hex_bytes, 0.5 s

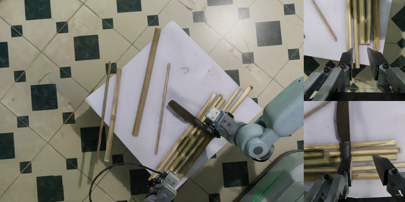R 211 1314 -12, -26 94 21, 61 -1 79, 36. L 54 1277 -214, 22 94 27, 78 0 -62, 24. Camera 1407, 0 100 4, 100 0 0

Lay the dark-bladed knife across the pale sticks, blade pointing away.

884A377197FC7FC800A4B800800800800800800C70
